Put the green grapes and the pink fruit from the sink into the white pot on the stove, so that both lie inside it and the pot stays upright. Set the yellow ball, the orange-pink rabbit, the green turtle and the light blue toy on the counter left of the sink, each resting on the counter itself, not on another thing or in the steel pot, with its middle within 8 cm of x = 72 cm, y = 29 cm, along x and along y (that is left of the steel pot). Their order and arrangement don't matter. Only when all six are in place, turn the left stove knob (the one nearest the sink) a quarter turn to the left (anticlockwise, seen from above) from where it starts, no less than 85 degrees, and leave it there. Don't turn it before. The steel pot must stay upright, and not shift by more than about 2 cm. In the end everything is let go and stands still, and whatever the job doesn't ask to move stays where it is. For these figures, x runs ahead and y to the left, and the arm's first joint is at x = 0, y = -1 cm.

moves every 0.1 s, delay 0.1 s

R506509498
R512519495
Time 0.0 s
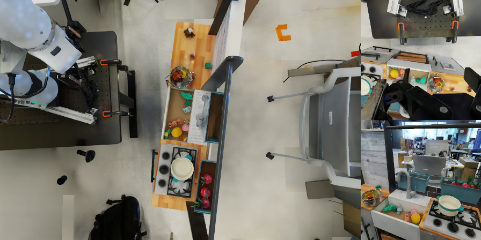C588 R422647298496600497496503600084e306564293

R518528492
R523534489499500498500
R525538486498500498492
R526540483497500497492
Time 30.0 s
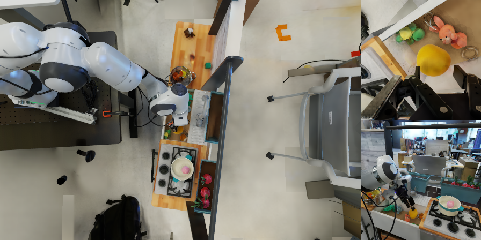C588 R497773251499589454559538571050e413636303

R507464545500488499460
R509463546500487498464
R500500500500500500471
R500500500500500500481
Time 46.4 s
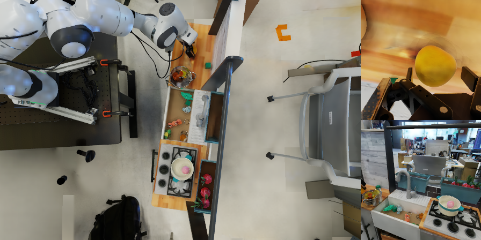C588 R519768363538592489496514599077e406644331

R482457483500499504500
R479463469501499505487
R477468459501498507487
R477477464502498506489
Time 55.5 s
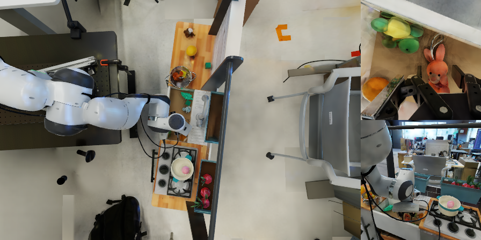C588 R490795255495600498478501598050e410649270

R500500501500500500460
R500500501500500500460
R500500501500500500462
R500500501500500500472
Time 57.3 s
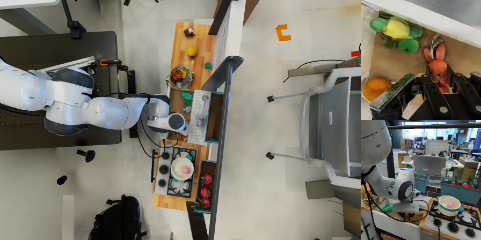C588 R490795255496600498478501598025e410648270

R499469500
R498462501
R496458501
R495454505
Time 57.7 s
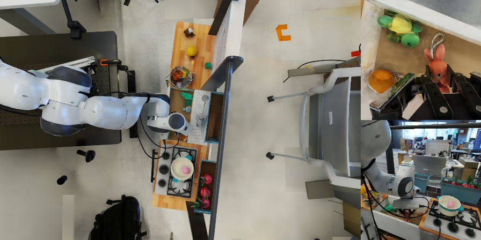C588 R492789255497600498478501597025e410643270

R494452509501499502490
R493452520501496501490
R493453530501494501490
R493454541502492501490
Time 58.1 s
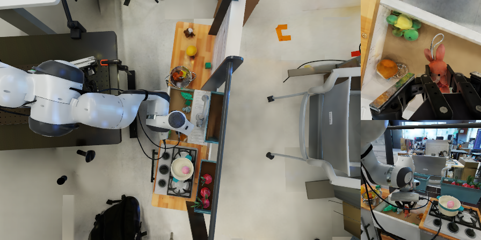C588 R492778257497600498476502597025e410632271

R494454547501490500490
R494454549501489500490
R495453549501488499490
R495452551500487499490
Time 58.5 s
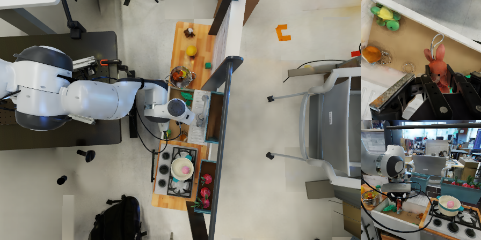C588 R493766270498600499469500595025e409621275

R496452552500486499490
R496457550500486498490
R496463547500486499490
R496469542499487499490
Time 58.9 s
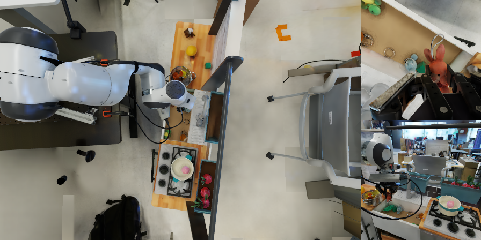C588 R493755287500600500460500591025e407611281

R497474540499487499490
R499478541499486498490
R500479543499486498490
R500483531499489499490
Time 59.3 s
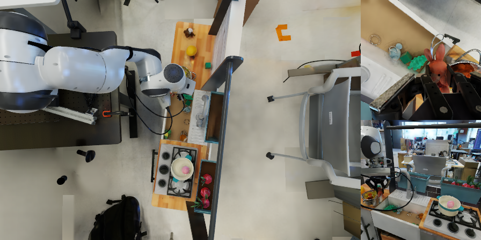C588 R493749300501600501451500587025e406607286

R501486532499489498490
R502488533499488498490
R503489539499487498490
R504490532499489498490
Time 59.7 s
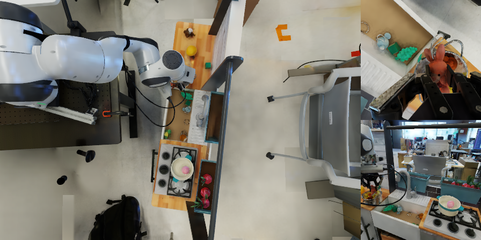C588 R492747312502600501444500583025e406605291

R505491534499488498490
R507493536499488497490
R509494541500487497490
R510495533500489497490
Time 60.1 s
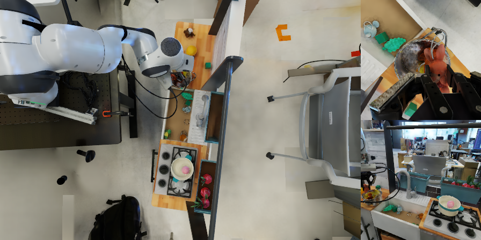C588 R492747323503600501437501578025e406605295

R511498535500489497490
R513501537500489497490
R514504543500488497490
R514505535500490498490
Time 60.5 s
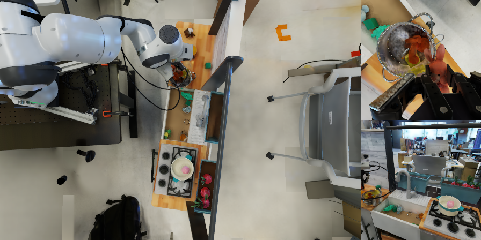C588 R492746334504600502431501572025e406606299

R514507537500490498490
R515508538499489498490
R515510542499489498490
R514508534499490498490
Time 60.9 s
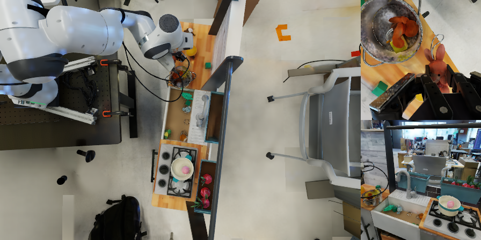C588 R493748346506600503426502567025e407609304

R513509535499491498490
R514511536499490499490
R515512540499490499490
R513510532499491499490
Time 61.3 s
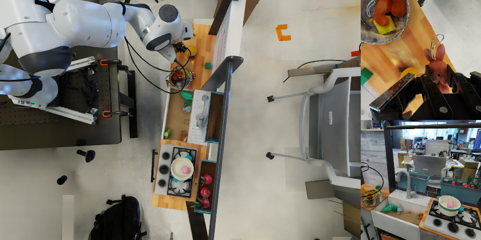C588 R494751358507600505421503562025e408614310

R513514532499492499490
R513518532498492499490
R514522534498491499490
R513518526498492500490
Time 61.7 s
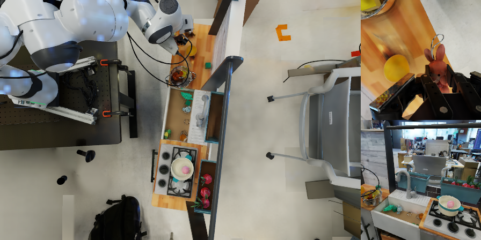C588 R494755368508600506418504557025e409621315

R513522516498494500490
R513523506498496500490
R513524501498497500490
R512522499498497500490
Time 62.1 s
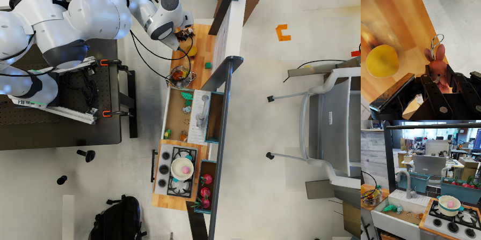C588 R495761375508600506416503554025e410629319

R511517499498497499490
R510514499498497499490
R510511498498497499490
R510509498498497499490
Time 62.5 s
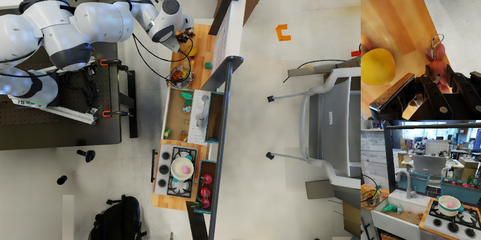C588 R495767375507600506416503554025e410634319

R511509497498497499490
R510509497498497499490
R510509497498497499490
R509507497498497499523
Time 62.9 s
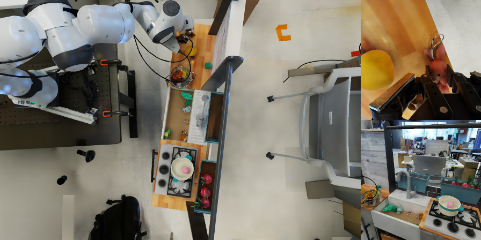C588 R495770376507600507416503554025e410637320

R509504497497497499523
R509501496497497499523
R509499496497497499516
R509499495497497499507
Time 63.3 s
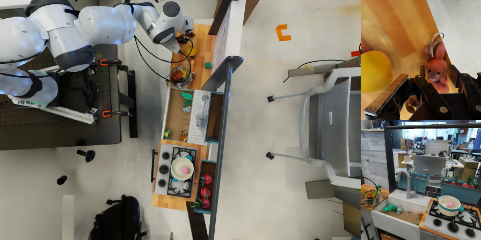C588 R495772376508599507416503554044e410639320

R508499495497497499500
R506500495
R504501497
R502501499
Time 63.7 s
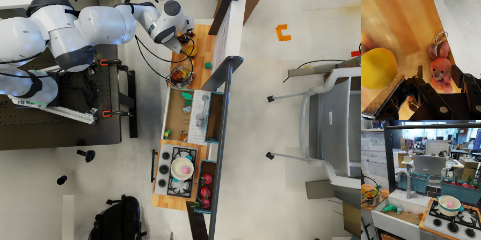C588 R497771375509600505415505552047e410640320

hold
hold
hold
R499499501
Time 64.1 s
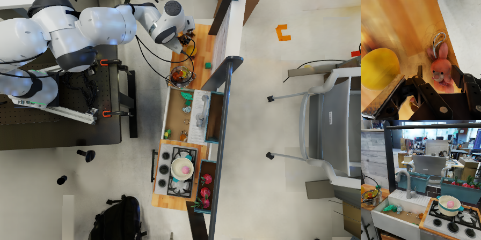C588 R498772374509600504414505551047e410641320

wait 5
R498491500
R498483500
R498473499
R496466497
R493461488501504502500
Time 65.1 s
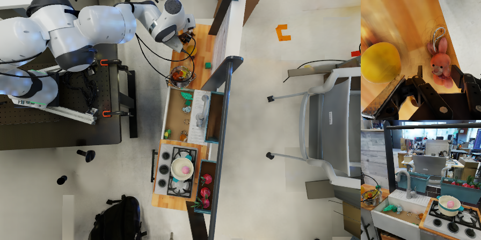C588 R499769376509599505414506551047e410639320

R490459481502506502500
R488463467504512503511
R486469457506516504511
R485478464506514503509
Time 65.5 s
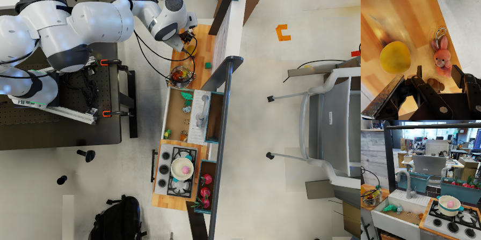C588 R500759371509599505417505555054e410630316

R485482463507516503508
R485484463508518502508
R486485469508517502507
R488484464508518502506
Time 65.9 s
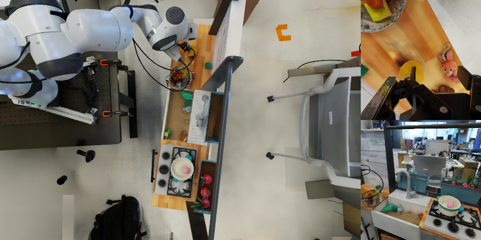C588 R499755360507599509425499566066e411622308

R489483460509520502506
R490485465508518501500
R490485462508518501500
R490486460508519501500
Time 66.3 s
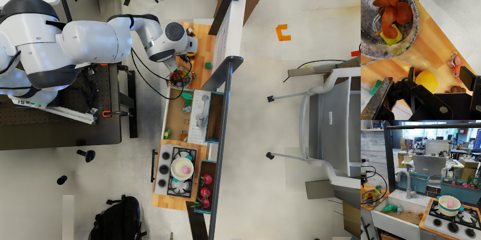C588 R498753348506599514436493577072e410617300

R490487466507518501500
R491488462508519501505
R492489460508520501505
R493489464507518501500
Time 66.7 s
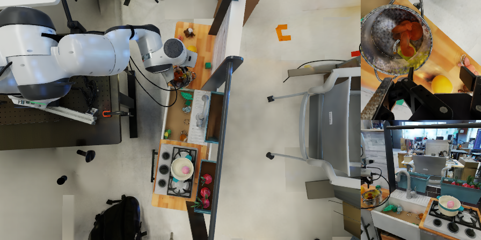C588 R498751337507598519449487585075e409614292

R493491461507519501500
R494492459508520501500
R494493463507518500500
R495495460507518500500
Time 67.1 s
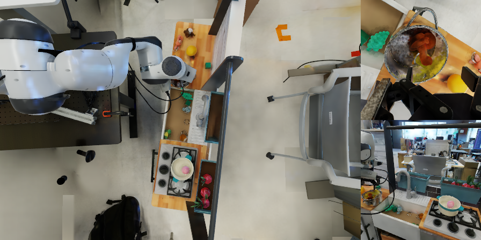C588 R497750325508597524463480591077e408612283

R496497458507519500500
R496498459507518500500
R497501457507518500500
R498505456507518500500
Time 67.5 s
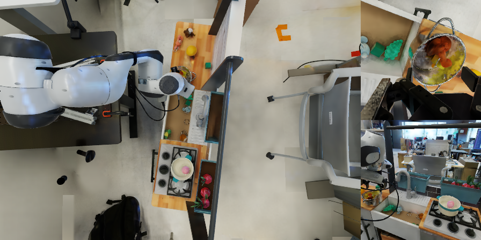C588 R497751312511595528478474594077e406612275

R500508457507518500500
R501512457507518500500
R502515457507517500500
R504517457506516499500
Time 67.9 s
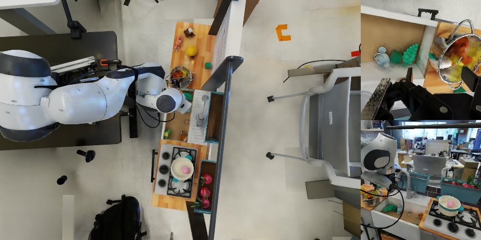C588 R496753298513594532493469595077e404613267

R507519457506516499500
R509521457506516499500
R510521458506515499500
R511524462506514498500
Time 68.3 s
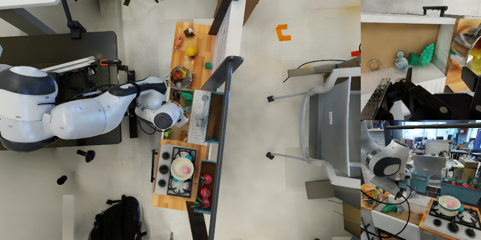C588 R496758285516593534507465593077e402618260

R511525468506513499500
R511524475505511499500
R511522481504509499500
R510516487504507499500
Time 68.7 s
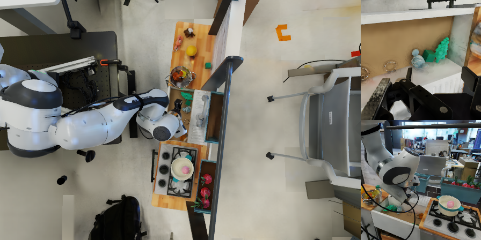C588 R498764275519591536517461591077e402625255

R509514493503505499500
R508513497502504499500
R507512500502503499500
R507512501502503500500
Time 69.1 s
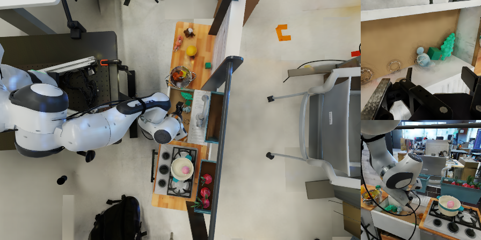C588 R500768273521591536520460589077e402630254

R507512501
R507512501
R506511500
R504509499
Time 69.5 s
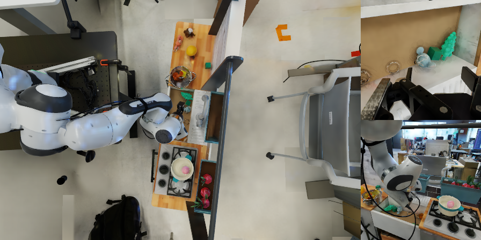C588 R501771274521590537520459589077e403633254

R503506498
R502504498
R501503498
R501503498
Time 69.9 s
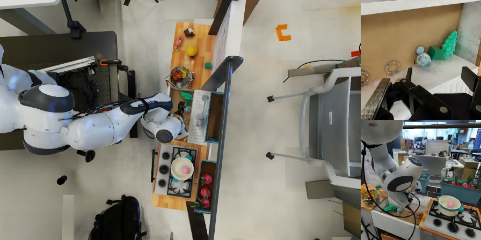C588 R502772274522590537520459589077e403635254

R500503498
R500503498
R499503497
R499502498
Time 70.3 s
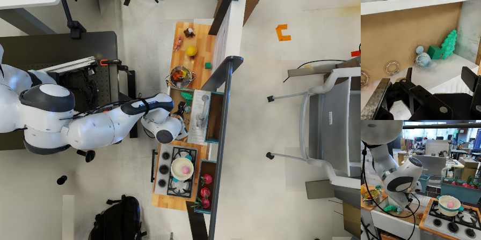C588 R502772274522590538522458588077e403635255

R499501498
hold
hold
hold
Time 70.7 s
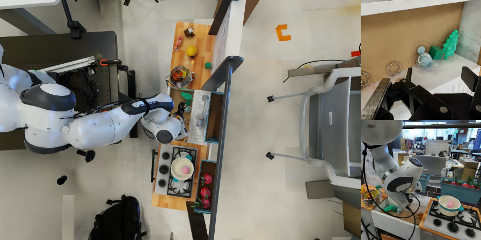C588 R502773273522590537522458588077e404635255

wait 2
R500502497499494496500
R500505494497489492500
R500508491496485489492
R502509489496483486492
R504510489496482485490
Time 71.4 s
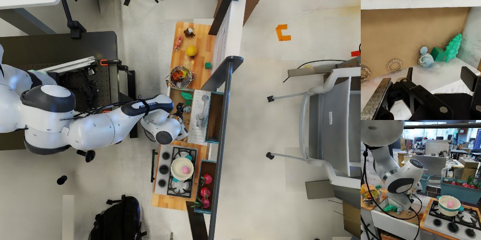C588 R501774272522590537510460591073e403636254

R506510489496482484500
R508513492496482483493
R511516495496482483500
R516523505497488487500
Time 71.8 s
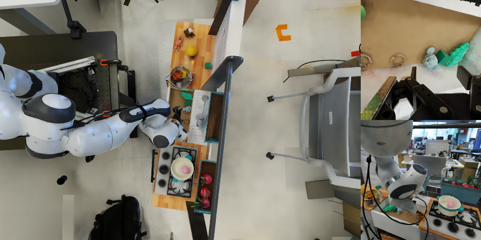C588 R500777269526588539486464592064e400642250

R520528513498494490500
R522530518499498493500
R523529519499500494500
R522524515499500495500
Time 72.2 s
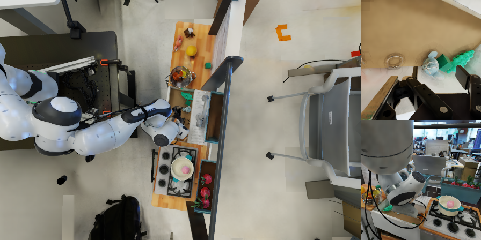C588 R502785273528587541476465591062e400650250

R520520510498501496500
R517515505498501496500
R515512503499501497500
R512510502499501497500e503516513
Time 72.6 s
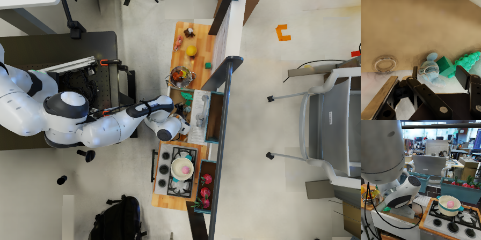C588 R506791277529587540475466591062e402658255

R510507500e503511510
R508507501
R507507501
R506508502
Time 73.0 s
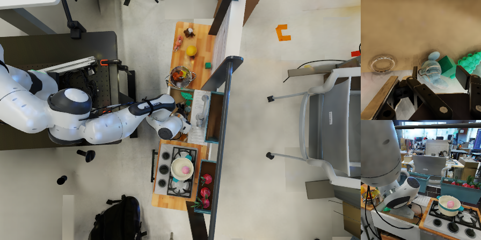C588 R508793278530586540474467591062e403661258

R505509502
R504507500
R503505499
R503503497
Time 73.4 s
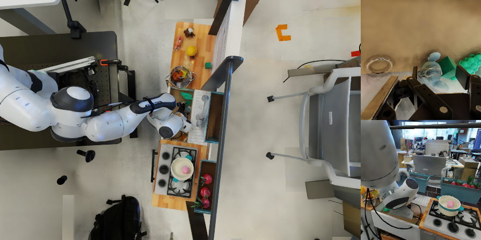C588 R509795280531586540474467591062e403663260

R502501497
R502501497
R501501498
hold
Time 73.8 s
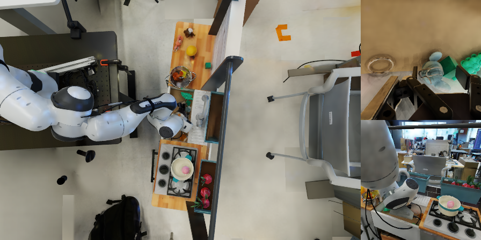C588 R509795279531586540475467591062e403664261

hold
hold
hold
hold
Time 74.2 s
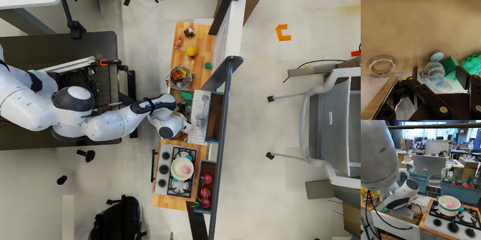C588 R509796279531586539475467591062e403664261

hold
R500499500500500500460
R500499500500500500460
R500499500500500500460
R500499500500500500460
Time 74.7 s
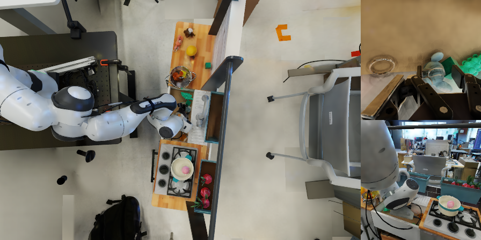C588 R510796279531586539475468591045e403664261

R500499500500500500460
R500500500500500500468
R499500500500500500469
R499500500500500500469
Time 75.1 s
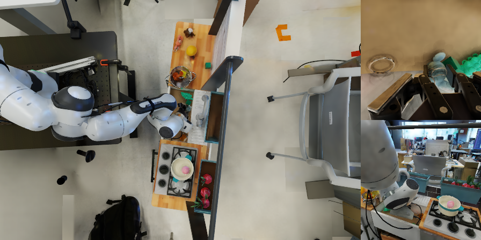C588 R510796279531586539475468591030e403664261

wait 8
R498499495495500501490
R497498490491500501490
R497498490491500501490
R496498488488500502490
R495498487488501502490
R494498486487501502490
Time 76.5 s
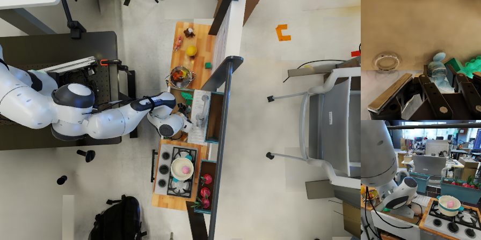C588 R510796277531589534473474593030e404662262

R495498489490501502521
R495498492493501501521
R496498495496501501521
R497498496497502501515
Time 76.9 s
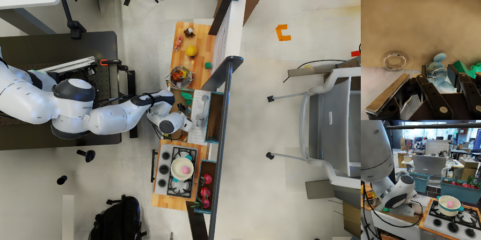C588 R509796275530592527473481594041e406659265

R499496498498502500506
R500495499
R500495501
R500497501
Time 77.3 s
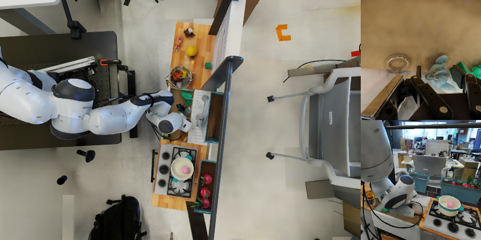C588 R508796274530592525475482595051e406659265

hold
hold
hold
hold
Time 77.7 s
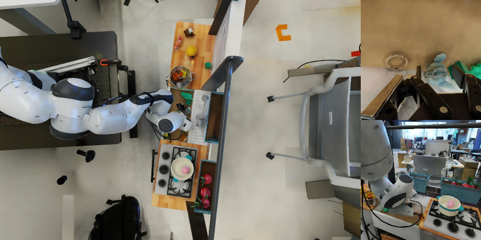C588 R508795274530592524475483595051e407657265

R502503500493499501500
R504505500487499501500
R506506502483499502500
R508505506482499502500
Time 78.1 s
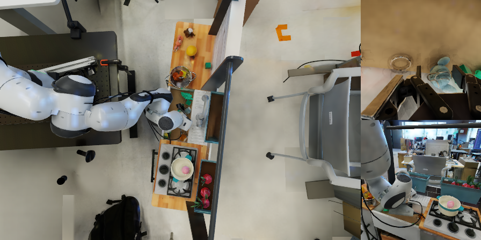C588 R508796272529594518475490596051e408657268

R508503506487499501500
R507502503493499500500
R505502500
R503502496
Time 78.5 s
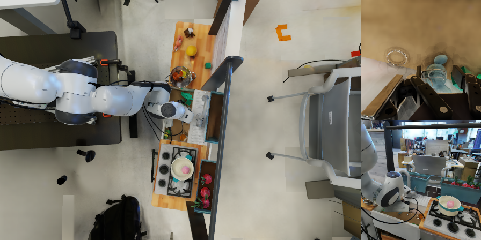C588 R509797275527596505474502596051e411656279

R502502497
R503502501
R502503503
R502503504
